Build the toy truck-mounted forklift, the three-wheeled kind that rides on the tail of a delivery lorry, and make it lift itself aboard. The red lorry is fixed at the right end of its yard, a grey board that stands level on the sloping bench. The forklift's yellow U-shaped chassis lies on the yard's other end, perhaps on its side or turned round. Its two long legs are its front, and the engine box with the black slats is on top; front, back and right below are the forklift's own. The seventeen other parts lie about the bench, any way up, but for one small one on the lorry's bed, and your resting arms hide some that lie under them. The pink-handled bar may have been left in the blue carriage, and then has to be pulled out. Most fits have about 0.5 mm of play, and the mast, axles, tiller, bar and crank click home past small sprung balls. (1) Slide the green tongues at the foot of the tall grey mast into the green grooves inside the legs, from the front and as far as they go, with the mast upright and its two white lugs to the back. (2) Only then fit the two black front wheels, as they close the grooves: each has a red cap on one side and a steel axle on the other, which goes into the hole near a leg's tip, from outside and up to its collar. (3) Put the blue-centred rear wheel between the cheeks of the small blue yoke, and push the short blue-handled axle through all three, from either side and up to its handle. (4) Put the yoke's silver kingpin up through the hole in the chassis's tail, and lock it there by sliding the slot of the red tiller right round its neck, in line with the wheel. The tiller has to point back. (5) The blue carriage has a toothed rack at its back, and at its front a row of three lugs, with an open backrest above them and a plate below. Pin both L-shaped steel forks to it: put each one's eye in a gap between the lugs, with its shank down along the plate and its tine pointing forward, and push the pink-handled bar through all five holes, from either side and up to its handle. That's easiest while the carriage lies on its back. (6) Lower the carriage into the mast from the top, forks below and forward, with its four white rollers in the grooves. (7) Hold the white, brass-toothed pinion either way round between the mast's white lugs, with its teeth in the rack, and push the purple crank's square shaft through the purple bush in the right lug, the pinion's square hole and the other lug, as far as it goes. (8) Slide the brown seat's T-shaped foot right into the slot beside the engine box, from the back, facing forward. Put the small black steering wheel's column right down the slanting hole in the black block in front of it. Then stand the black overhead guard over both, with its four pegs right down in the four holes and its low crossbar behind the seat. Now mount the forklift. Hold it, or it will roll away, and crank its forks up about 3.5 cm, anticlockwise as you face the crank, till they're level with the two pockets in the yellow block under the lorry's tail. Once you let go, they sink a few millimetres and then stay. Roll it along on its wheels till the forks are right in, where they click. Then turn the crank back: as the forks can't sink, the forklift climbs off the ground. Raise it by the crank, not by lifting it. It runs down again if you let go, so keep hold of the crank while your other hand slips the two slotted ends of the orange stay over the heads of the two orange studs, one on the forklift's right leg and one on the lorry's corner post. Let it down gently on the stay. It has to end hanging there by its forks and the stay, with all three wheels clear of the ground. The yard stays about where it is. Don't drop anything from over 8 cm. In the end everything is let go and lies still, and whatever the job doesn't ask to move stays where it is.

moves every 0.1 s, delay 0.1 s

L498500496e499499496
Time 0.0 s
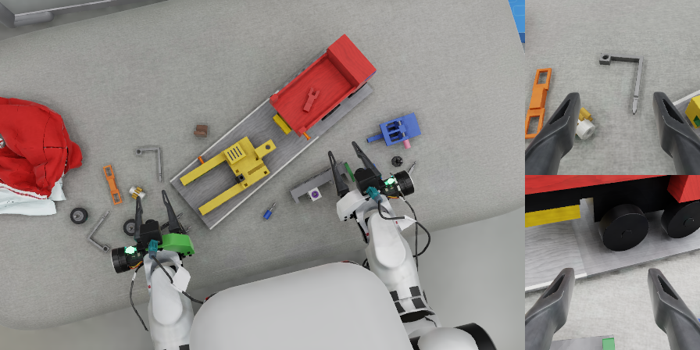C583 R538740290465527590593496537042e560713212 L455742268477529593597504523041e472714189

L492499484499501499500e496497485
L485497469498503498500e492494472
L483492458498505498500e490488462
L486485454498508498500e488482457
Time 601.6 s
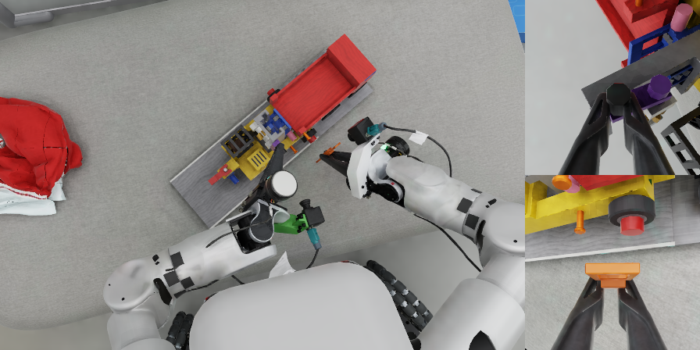C583 R530738287432563536569541559009e586686249 L510720286526539588465589471010e459699230

hold
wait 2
R496500499
R492501499499500501491
R490500499
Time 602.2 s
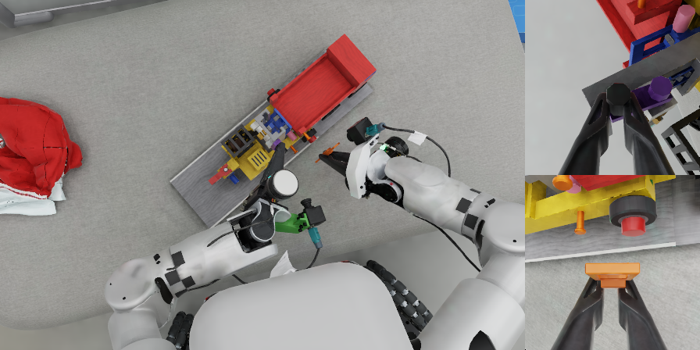C583 R529738287432563536569541559009e585686249 L511720286526539588465589471010e459699230

R492500500
R492500500
R493500500499500501492
R494500501
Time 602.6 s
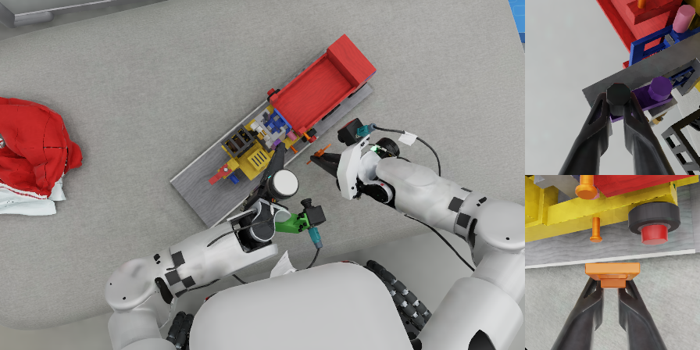C583 R525739286431563535569543559009e583687250 L511720286526539588465589471010e460699230

R494499501
R495499500
R495499500
R495499500
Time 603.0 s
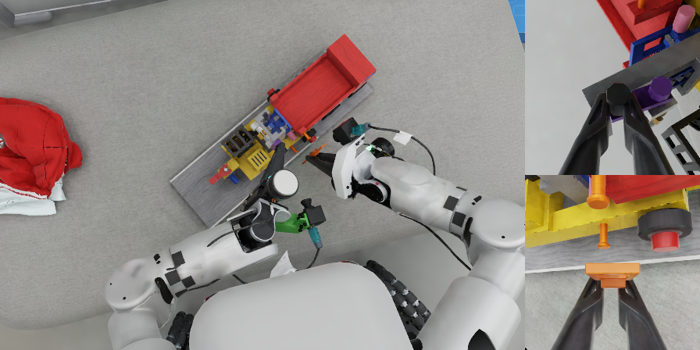C583 R523739286431563535569543558009e582688250 L511720286526539588465589471010e460699230

R496499500
R496500500499500500491
R497500501
R498499503
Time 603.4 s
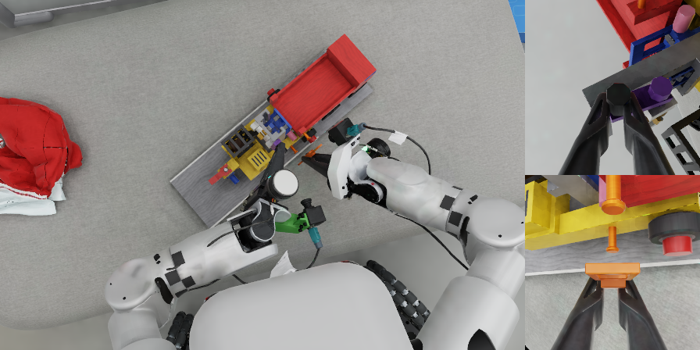C583 R522739286431563535569543558009e581688251 L511720286526539588465589471010e460699230

R498499503
R497499503
R497499503
R497499503
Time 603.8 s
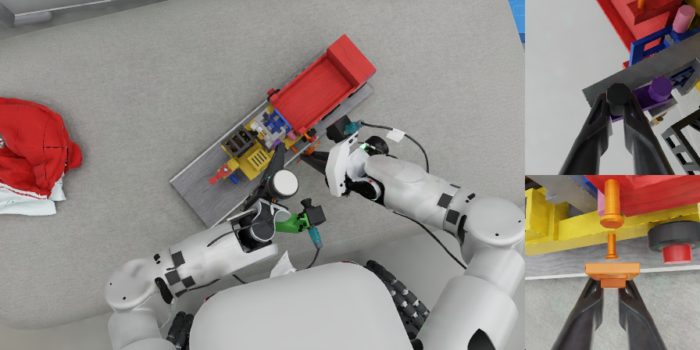C583 R521739287431564535569543558009e580688251 L511720286526539588465589471010e460699230

R498499503
R498499503
R498499502
R498499501
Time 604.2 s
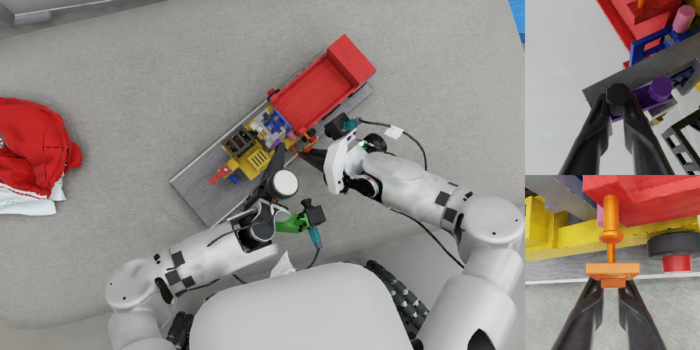C583 R520739288431563535569543558009e579689252 L511720286526539588465589471010e460699230

hold
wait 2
R499499502500500501491
R499499503499500502491
R499499502
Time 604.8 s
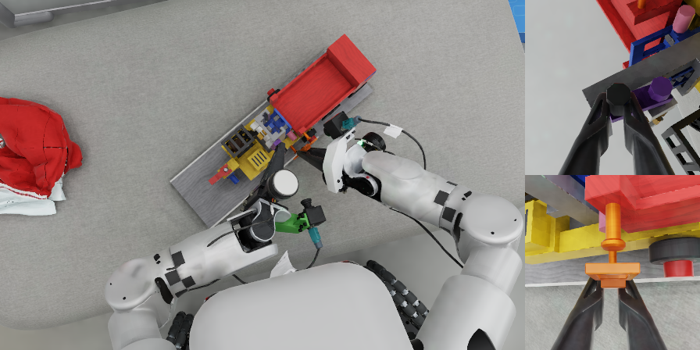C583 R520738289430563534568545558009e579689252 L511720286526539588465589471010e460699230

R498500502
R498500502
R498500502
R498500502
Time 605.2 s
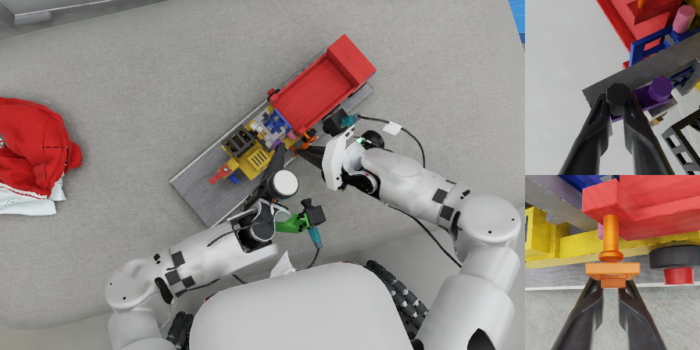C583 R519738289430563534568545558009e578689252 L511720286526539588465589471010e460699230

R498499502
R498499502
R498500502
R498500502
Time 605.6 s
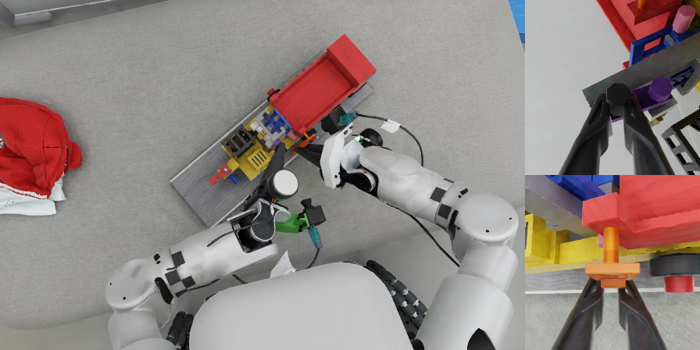C583 R519738290430563534568545558009e578689253 L511720286526539588465589471010e460699230

R498500502
R498499502
hold
hold
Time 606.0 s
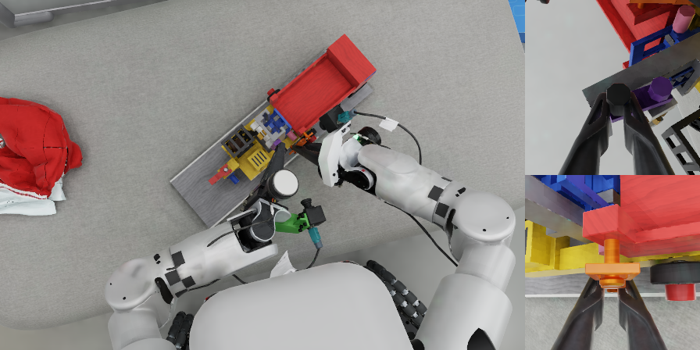C583 R518738291430563534568545558009e577689253 L511720286526539588465589471010e459699230

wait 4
R500500500 L499501499
R500501500 L498501498
L497502498
L497502498
L498502498
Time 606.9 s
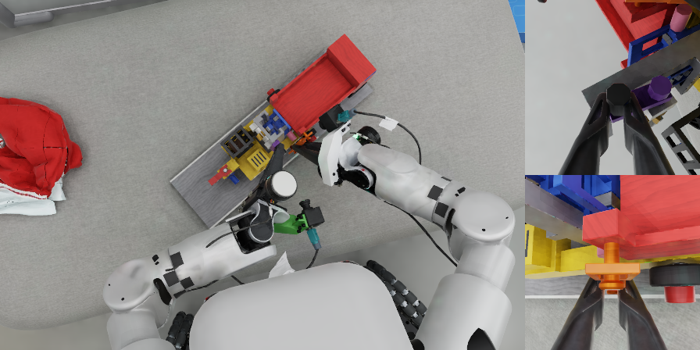C583 R518738291430562534568545558009e577689253 L510720285527539588465589471010e459699229

R500501500 L498502498
L498502498
R499501499 L497503498
R499501499 L497503497
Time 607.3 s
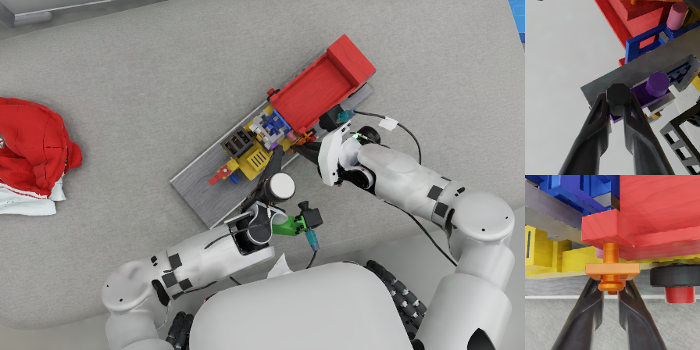C583 R518738291430562534568545558009e577689253 L510720285527539588465589472010e458699229

R500501500 L497503497
R500501500 L498503498
L498503498
R500501499 L497503498
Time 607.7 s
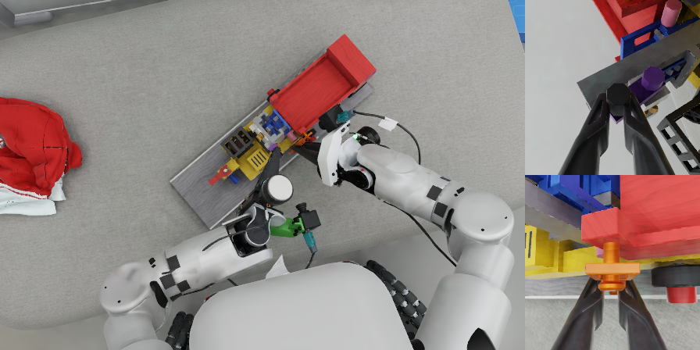C583 R518739291430562534568545558009e576690253 L509721284527538588465589472010e458699228

L497504498
R500501500 L497504498
L498503498
L499502498
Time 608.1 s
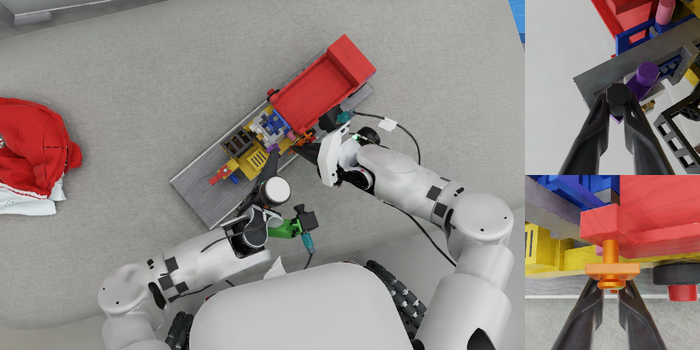C583 R518739291430562534568545558009e576690253 L508722284527538588465589472010e457699228

L499502499
L499502499
L499502499
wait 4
R500500500500500500518
R500500500500500500518
R500500500500500500514
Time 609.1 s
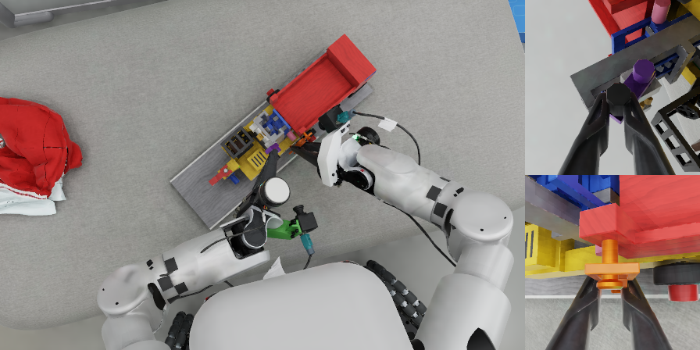C583 R518739291430562534568545558018e576690253 L508722283526539588465589471010e457700228

hold
hold
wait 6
R504496498e505497499
R514488494e517490496
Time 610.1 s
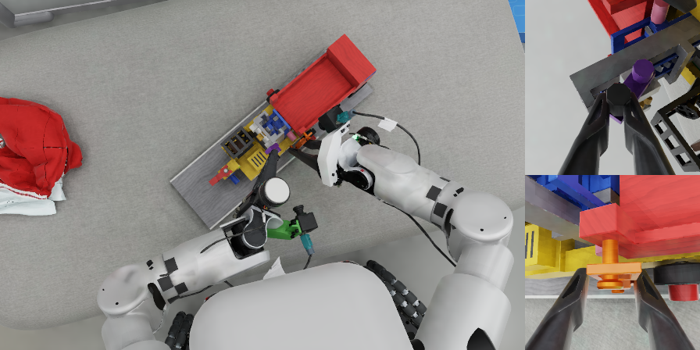C583 R518739291430562534568545558026e577689253 L508722283526539588465589471010e457700228

R523482491e526485492
R519484492e521487493
R509493497e509493497
R502498500
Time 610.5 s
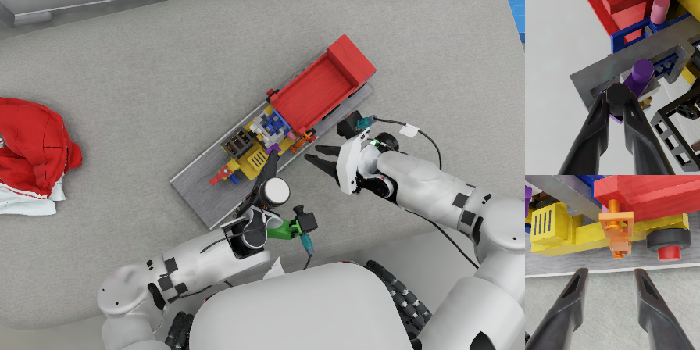C583 R524733287430562534568545558026e584685251 L508722283526539588465589471010e457700228

hold
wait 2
L499500500
L499501499
L498502498
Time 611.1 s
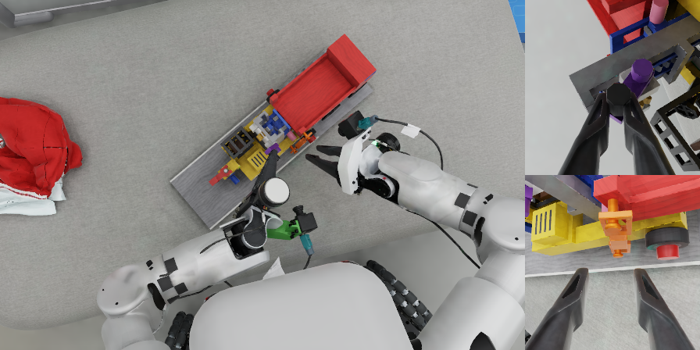C583 R524733287430562534568545558026e585685251 L508722283526539588465589471010e456700227

L498501498
L499501498
L499501499
L499500499
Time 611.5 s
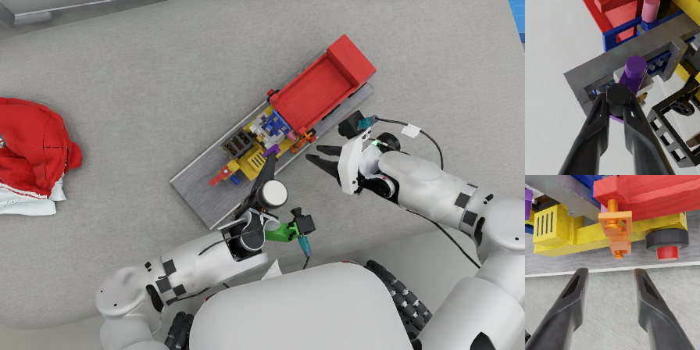C583 R524733287430562534568545558026e585684251 L507723282526539588465589471010e456700227

L499501499
L498501499
L498502499
L499502500
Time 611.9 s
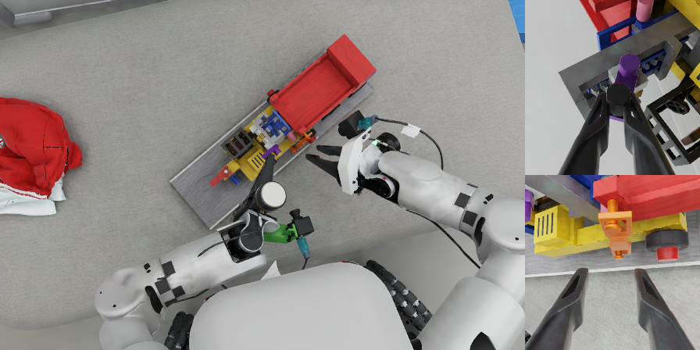C583 R524733287430562534568545558026e585684251 L507724282527539588465589471010e456700226

L499502500
L499501499
L499501499
hold
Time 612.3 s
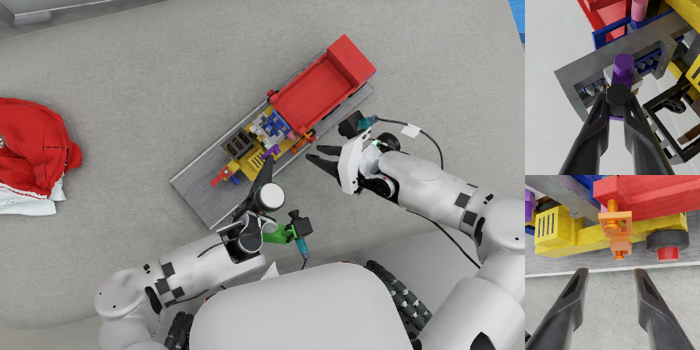C583 R524733287430562534568545558026e585684251 L506725281526539588465589471010e455700226

hold
hold
L500500501500500500516
L501500502500500500516
L501499502500500500511
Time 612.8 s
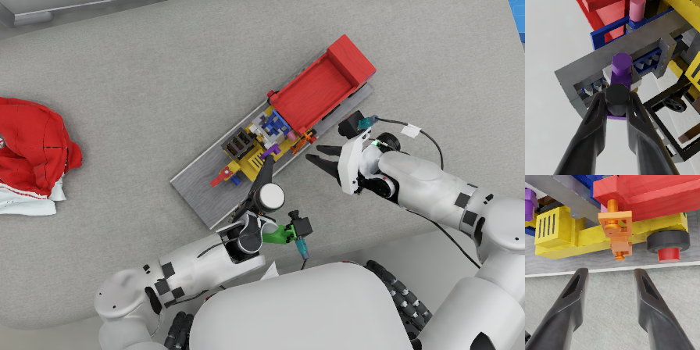C583 R524733287430562534568545558026e585684251 L506725281526539588465589471018e455700226

L501498501
hold
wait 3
L499498495e497500498
L495493483e490501492
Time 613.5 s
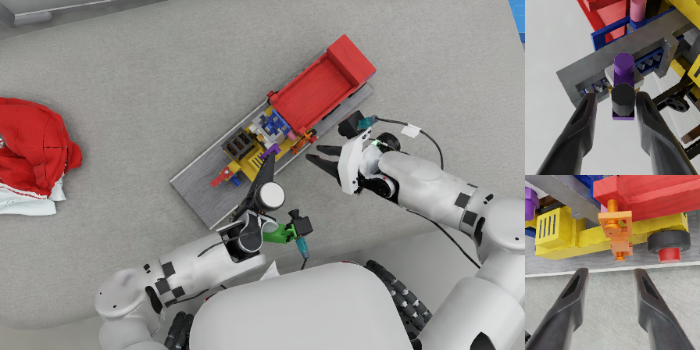C583 R524733287430562534568545558026e585684251 L506724281527539588465589471024e455700226

L491491474e484501486
L492492478e487501488
L496497490e494500494
L498501497
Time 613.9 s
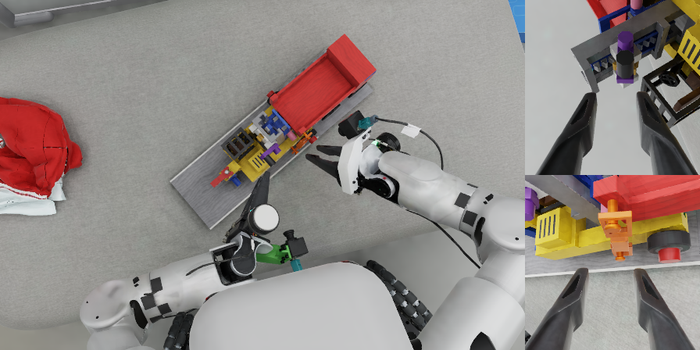C583 R524733287430562534568545558026e585684251 L504721273527539588465589471024e451700222

hold
hold
hold
hold
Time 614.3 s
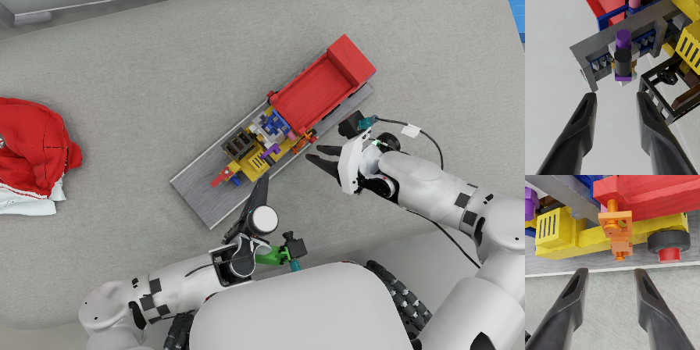C583 R524733287430562534568545558026e585684251 L504721273527539588465589471024e450700222

hold
hold
hold
hold
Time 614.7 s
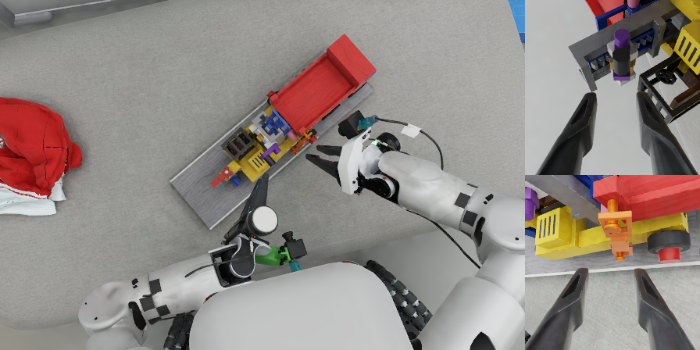C583 R524733287430562534568545558026e585684251 L504721273527539588465589471024e450701222

hold
hold
hold
hold
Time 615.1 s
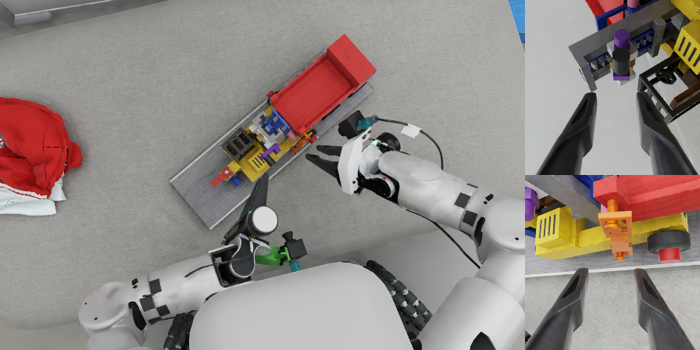C583 R524733287430562534568545558026e585684251 L504721273527539588465589471024e450701222

done
